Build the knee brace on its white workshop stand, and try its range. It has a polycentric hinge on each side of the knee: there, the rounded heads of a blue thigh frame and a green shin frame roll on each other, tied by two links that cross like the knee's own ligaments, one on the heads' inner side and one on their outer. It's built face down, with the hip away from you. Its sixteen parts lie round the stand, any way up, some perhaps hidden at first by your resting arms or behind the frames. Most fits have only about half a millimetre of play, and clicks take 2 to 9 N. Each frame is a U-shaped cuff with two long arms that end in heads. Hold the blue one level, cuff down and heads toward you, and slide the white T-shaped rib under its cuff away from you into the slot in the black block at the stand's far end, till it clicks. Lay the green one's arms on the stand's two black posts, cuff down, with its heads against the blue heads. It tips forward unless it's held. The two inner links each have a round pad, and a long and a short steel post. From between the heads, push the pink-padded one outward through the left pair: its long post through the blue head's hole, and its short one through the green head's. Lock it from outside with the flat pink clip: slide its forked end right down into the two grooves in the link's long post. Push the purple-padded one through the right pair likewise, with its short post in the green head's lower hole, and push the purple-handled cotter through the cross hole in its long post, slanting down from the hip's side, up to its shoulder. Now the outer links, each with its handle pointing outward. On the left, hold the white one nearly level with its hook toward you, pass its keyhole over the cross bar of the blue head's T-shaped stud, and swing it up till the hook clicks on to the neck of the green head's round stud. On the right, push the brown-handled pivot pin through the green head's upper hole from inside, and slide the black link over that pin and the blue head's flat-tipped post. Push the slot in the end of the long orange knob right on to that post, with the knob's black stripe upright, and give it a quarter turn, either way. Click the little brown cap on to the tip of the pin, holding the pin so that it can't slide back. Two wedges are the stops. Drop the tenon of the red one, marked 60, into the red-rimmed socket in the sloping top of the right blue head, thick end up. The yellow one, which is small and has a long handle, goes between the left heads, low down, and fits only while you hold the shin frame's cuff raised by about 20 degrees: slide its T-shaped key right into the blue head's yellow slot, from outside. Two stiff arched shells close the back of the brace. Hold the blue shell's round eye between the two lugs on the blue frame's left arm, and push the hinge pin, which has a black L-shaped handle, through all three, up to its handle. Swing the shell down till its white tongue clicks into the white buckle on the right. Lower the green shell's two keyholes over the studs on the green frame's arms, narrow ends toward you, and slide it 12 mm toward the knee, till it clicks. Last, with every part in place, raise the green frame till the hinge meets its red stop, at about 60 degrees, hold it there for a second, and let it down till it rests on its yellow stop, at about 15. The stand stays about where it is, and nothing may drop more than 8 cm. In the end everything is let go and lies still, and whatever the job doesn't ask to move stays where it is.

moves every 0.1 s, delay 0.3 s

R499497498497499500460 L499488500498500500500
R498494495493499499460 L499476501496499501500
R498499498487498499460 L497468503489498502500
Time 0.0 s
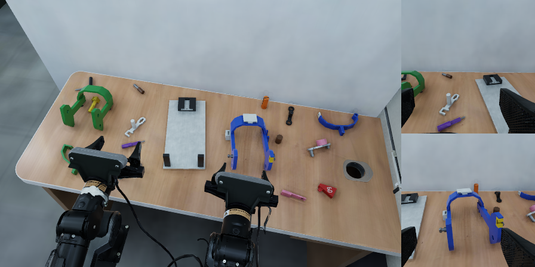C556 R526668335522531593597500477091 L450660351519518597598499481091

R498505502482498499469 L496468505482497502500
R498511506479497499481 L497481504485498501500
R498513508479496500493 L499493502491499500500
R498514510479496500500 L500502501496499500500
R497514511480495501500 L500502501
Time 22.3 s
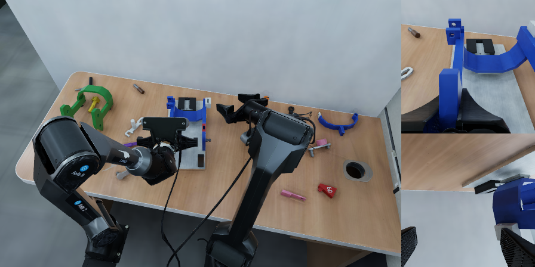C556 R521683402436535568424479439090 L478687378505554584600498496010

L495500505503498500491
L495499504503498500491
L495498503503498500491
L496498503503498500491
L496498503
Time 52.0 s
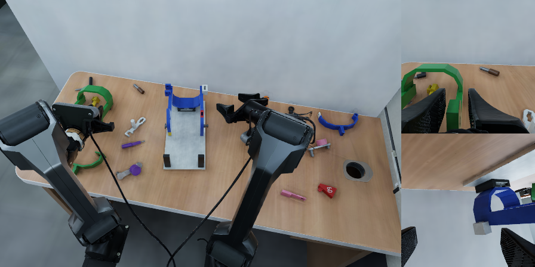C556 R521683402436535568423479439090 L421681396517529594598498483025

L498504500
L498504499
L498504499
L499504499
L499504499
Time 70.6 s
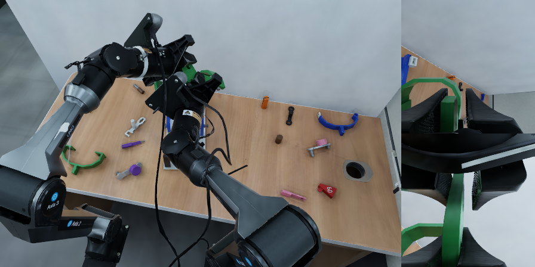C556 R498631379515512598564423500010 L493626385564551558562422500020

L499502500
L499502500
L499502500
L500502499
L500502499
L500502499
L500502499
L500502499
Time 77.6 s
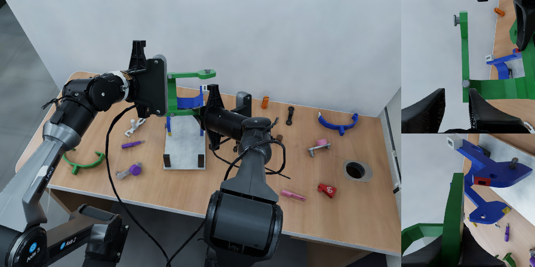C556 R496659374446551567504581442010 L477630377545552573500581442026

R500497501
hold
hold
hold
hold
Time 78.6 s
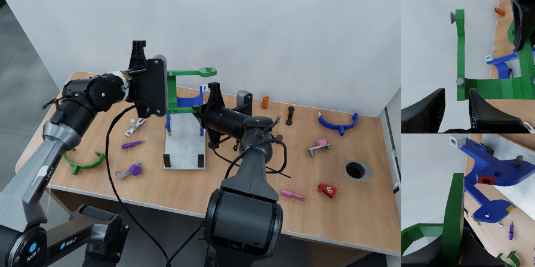C556 R496658374445549568502582443010 L477630378545552573501582442026

L506506507
L506506506
L506507506
L507507507
L507508508
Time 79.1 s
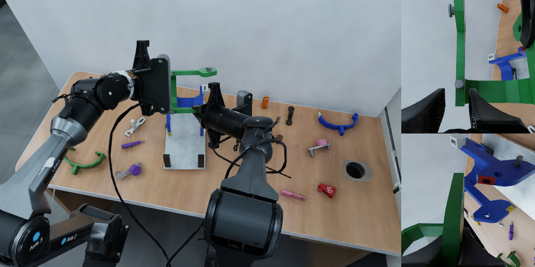C556 R496658374445549568502582443010 L478633382544551574501582443026

L506506506
L504504504
L503503502
L503503501
L503502501
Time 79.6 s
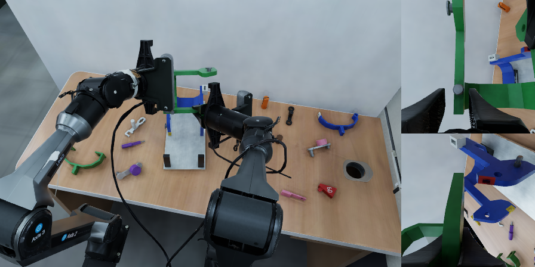C556 R496658374445549568502582443010 L479635384544551574501582443026

L503502501
L503502500
L502501500
hold
hold
hold
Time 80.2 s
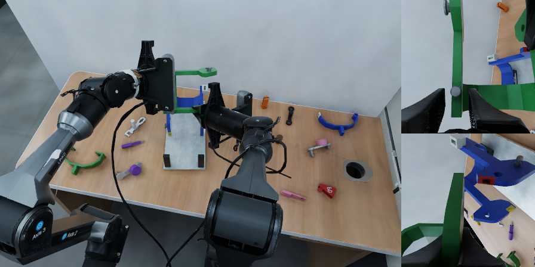C556 R496658374445549568502582443010 L480636384544552573501582442026

L500500500500500499474
L500499500500500499474
L500500500500500500487
L499501500500500500490
L499501500500500500490
L499501500500500500490
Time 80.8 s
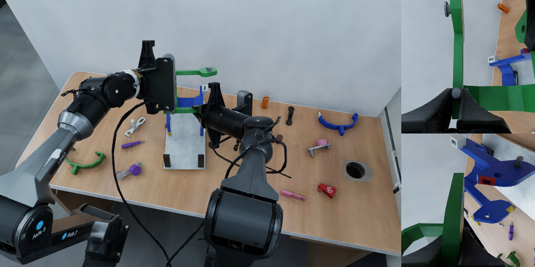C556 R496658374445549568502582443010 L480635385545551573501582443010

hold
hold
hold
hold
R499501500499500500514
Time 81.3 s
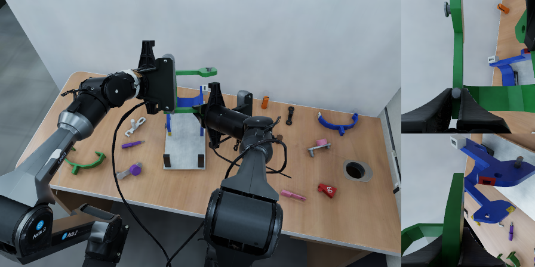C556 R496658374445549568502582443010 L480635385545551573501582443010

R499500500499500500510
R499500500500500500507
L500497500
L500497500
L500497500
L500498500
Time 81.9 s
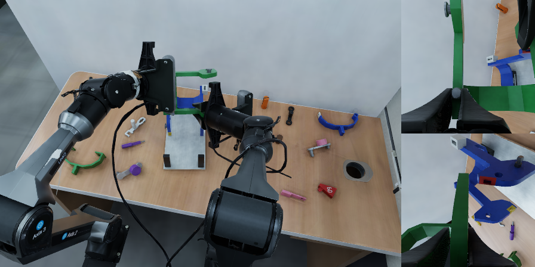C556 R496657375445548568501582443020 L480636384545551573500582442010

L500498500
L500498500
L500498500
L500498500
hold
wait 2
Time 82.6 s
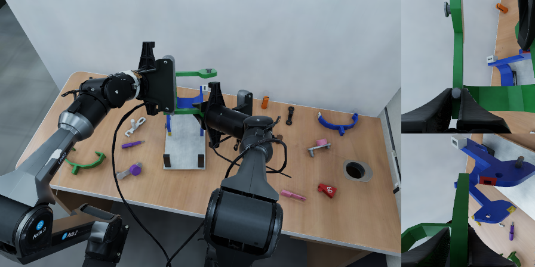C556 R496657375445548568502582443020 L480636384545551573501582442010

hold
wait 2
R507505501500499495525 L487494496501497503490
R513510502500498490525 L473490491502495506490
R517513503501497486514 L462485487503494508490
R515511504501498489500 L472486490503495505490
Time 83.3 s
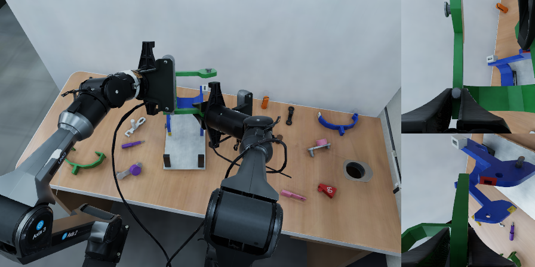C556 R496657375445548568502582443025 L480636384544552573500582442010

R518511505501497488500 L474490485503496506490
R521512505501497486500 L472494479503496508490
R523513505501496484500 L468497474502496510490
R525514505500496483500 L468504470501496511490
R526514505500495483500 L470509467501497512490
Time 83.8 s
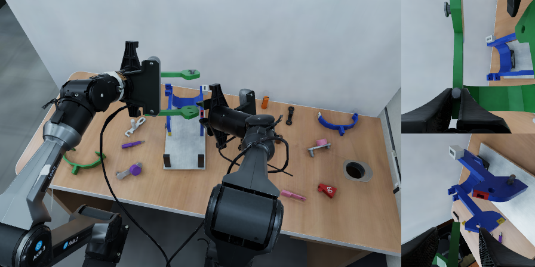C556 R500661375449554567515582445044 L469633380535554577496583444010

R527513504500495483500 L472512466500497512490
R531515504500494480500 L481509477500498509490
R535517504500494478500 L490505488500499505490
R540518504500493476500 L496503497
R542518503499492476500 L498501499
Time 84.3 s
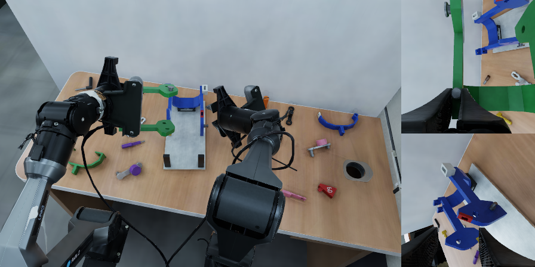C556 R508666376456563564535577447044 L456634368523557579488582445010

R543516503499492476500
R544515502498491476500
R545515501498491475500
R546514500498491475500
R547513499497491476500
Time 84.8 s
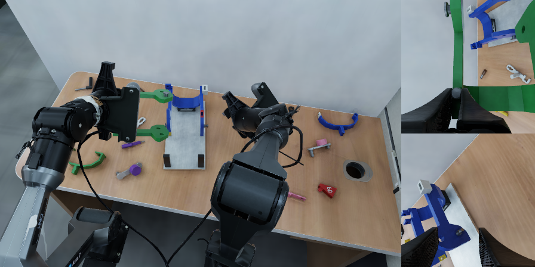C556 R522672377470574560561563453044 L454634366520557579485582444010

R548512499497491476500
R548511499496490476500
R548510498496490476500
R549509497495490477500
R549508497495489477500
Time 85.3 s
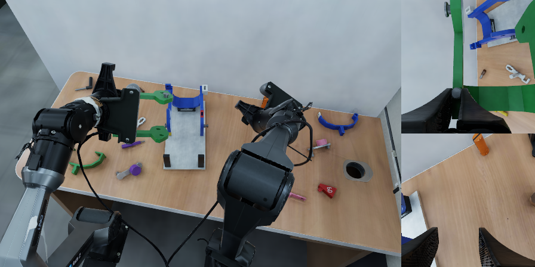C556 R538677377486583555583539461044 L454635366520558579485582444010

R550507496494489477500
R550506496494489477500
R550505495493489478500
R551505494493489478500
R551505494492489478500
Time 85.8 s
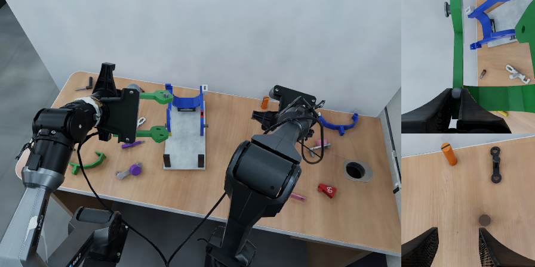C556 R555681375503587548596511473044 L455635366521557579485582444010

R551504494492488478500
R548503494492489479500
R544502495493490482500
R537501496494492485500
R530504498495494488500
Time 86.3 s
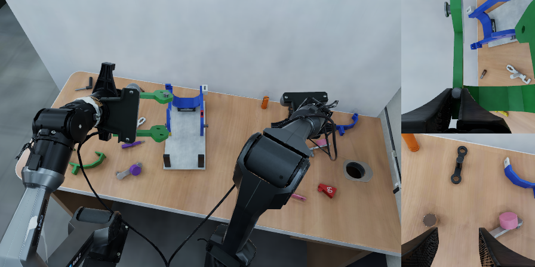C556 R573684373520589541598483490044 L455634366521557579485582445010

R525506500497496491500
R521507501498497493500
R519505502498497494500
R517503502499498495500
R516503502499498495500
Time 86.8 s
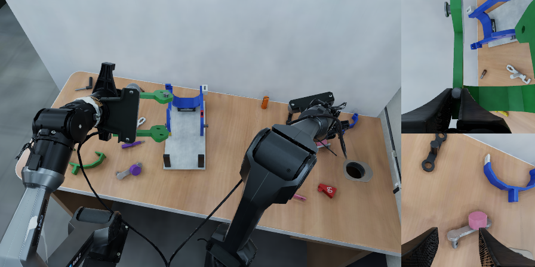C556 R584687372529588537595468502044 L455634366521557579485582445010

R516503501499499495500
R516503502499499495500
R514502501499499496500
R511500501500499497500
R509499500
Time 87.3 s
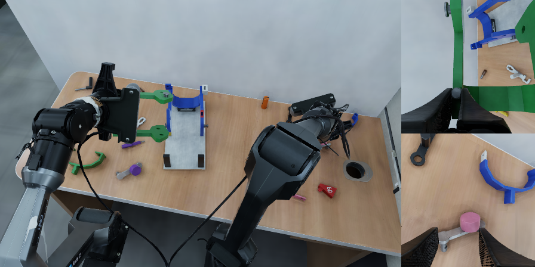C556 R587689372531588536593464506044 L455634366521557579485582445010

R508498501
R508498501
R507498501
R506499501
R504499500
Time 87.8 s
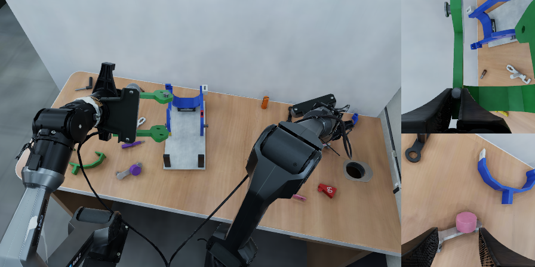C556 R588690372532588536593463508044 L455634366521557579485582445010

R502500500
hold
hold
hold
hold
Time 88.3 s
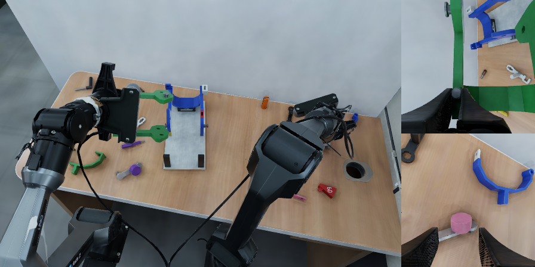C556 R590689372533587536592462507044 L455634366521557579485582445010

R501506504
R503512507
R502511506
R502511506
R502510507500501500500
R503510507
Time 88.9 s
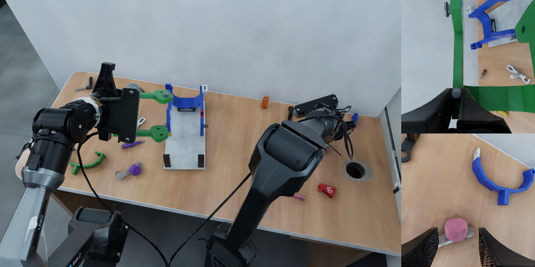C556 R591691373534587536592462507044 L455634366521557579485582445010

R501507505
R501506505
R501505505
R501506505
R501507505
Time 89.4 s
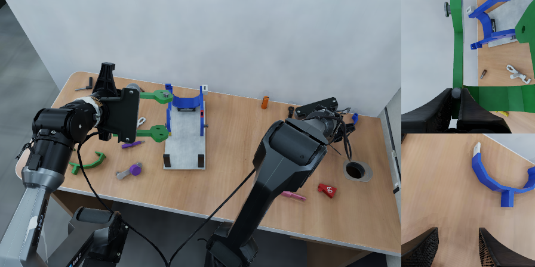C556 R593696375534587535592462505044 L455634366521557579485582445010

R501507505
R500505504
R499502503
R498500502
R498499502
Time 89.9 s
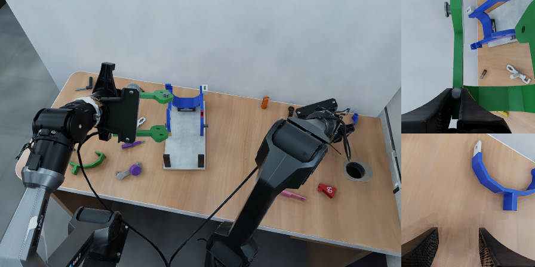C556 R594698376534587535592462505044 L455634366521557579485582445010

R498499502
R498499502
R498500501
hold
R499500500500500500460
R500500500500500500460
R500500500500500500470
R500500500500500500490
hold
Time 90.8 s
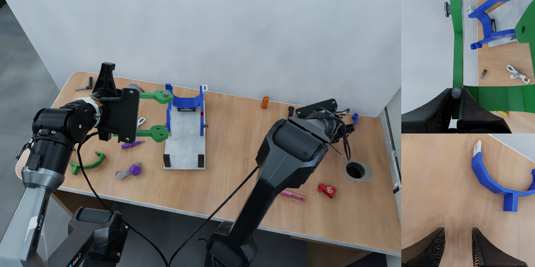C556 R594699376534587535592462505020 L455634366521557579485582445010

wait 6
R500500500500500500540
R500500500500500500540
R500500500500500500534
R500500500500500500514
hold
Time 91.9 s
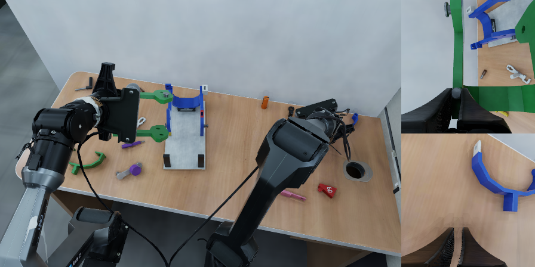C556 R594699376534587535592462505030 L455634366521557579485582445010

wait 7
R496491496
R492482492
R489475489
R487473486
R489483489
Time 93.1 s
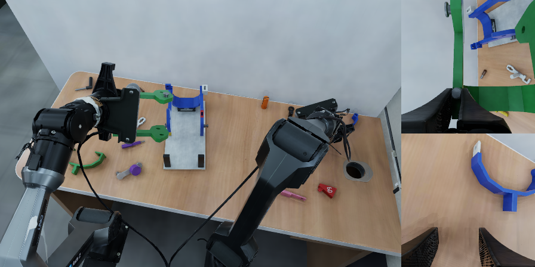C556 R594698376534587536592461505044 L455634366521557579485582445010

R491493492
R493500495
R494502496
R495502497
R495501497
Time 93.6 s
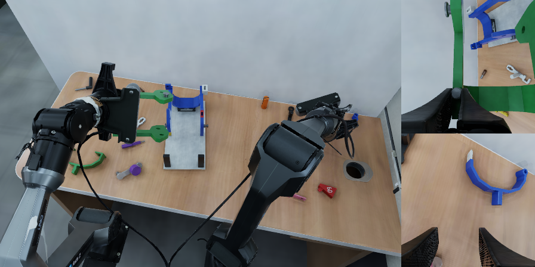C556 R592689373536586537592460504044 L455634366521557579485582445010

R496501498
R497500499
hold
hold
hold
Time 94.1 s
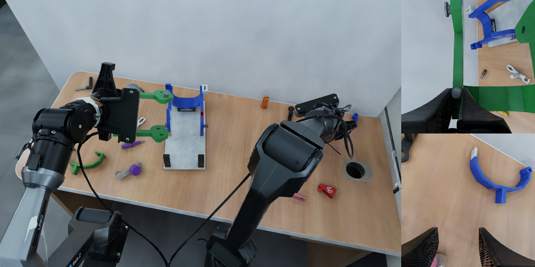C556 R591690373535587535592461505044 L455634366521557579485582445010

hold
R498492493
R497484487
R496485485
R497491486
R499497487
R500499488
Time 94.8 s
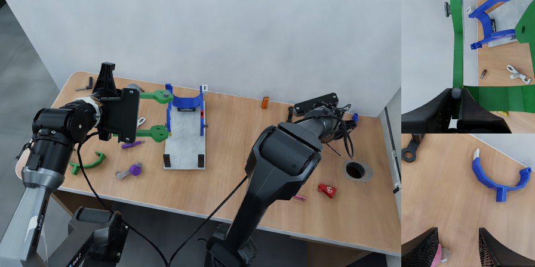C556 R589687371534587536592461506044 L455634366521557579485582445010

R500498489
R500498489
R501498491
R502499494
R503500496
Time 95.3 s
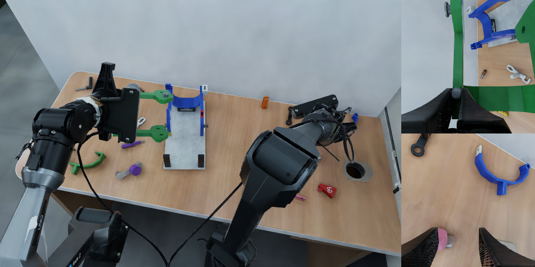C556 R587685367534587536592462507044 L455634366521557579485582445010

R504500497
R504500498
R504499498
R504499499
R503500499
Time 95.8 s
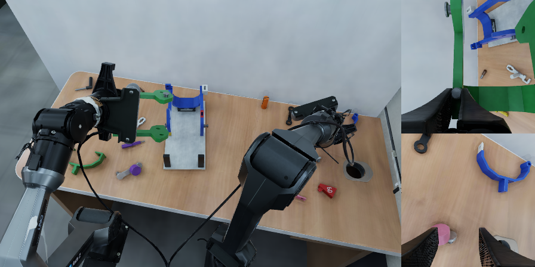C556 R586684366534587536592462507044 L455634366521557579485582445010

hold
hold
hold
hold
R494504498500501500500
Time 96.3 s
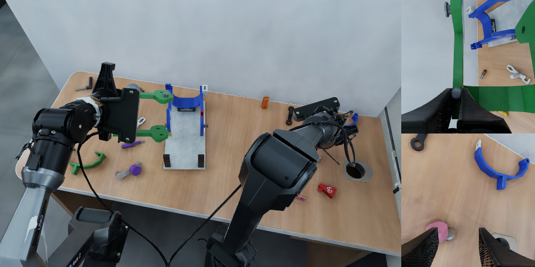C556 R587684365534587535592462506044 L455634366521557579485582445010

R489507496
R486510495
R487509495500501499500
R488506497
R490504498
R491504499
R491504499
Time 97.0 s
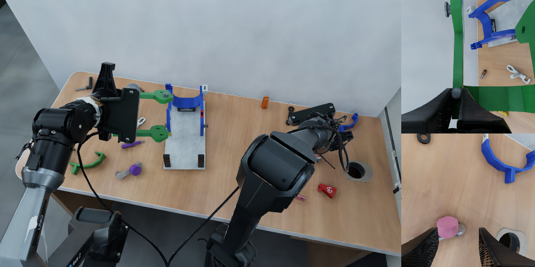C556 R583688362534587534593463503044 L455634366521557579485582445010

R491504499500500499500
R492503499
R495502500
R497501501
R498500501
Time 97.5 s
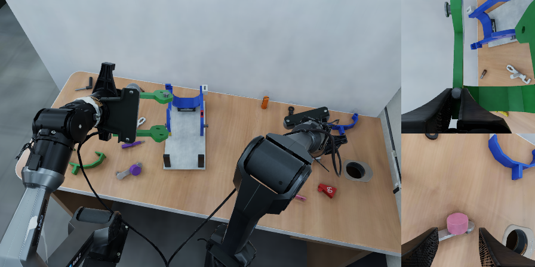C556 R581690361535587534593462502044 L455634366521557579485582445010

R497500501
R497500501
R498500501
hold
hold
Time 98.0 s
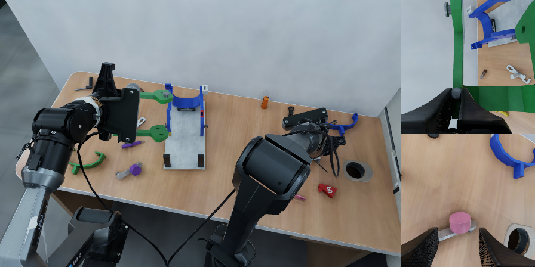C556 R580690361535587534592462502044 L455634366521557579485582445010

hold
R503505502
R506511504
R505511504
R506514504
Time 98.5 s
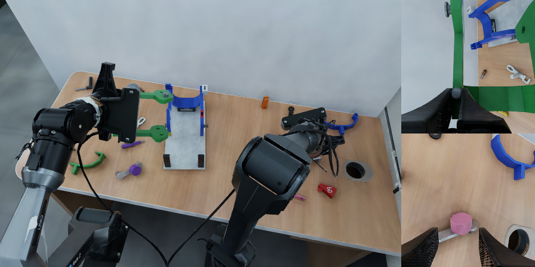C556 R580690361536587534592461502044 L455634366521557579485582445010

R506514505
R506513505
R505509504
R506507504
R506507505
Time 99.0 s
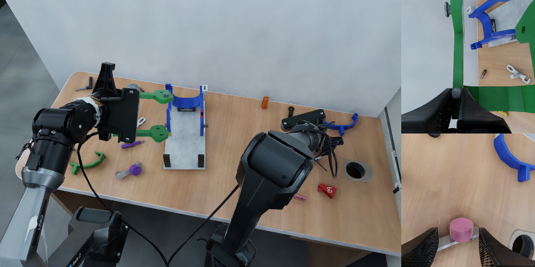C556 R581694363535587535592461503044 L455634366521557579485582445010

R507509505
R507509505
R507508504
R506505503
R505503502
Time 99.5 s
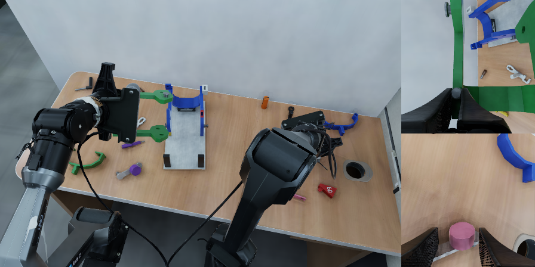C556 R582697364535587535592461503044 L455634366521557579485582445010

R504502501
R504502501
R504502501
R504501500
R503500500
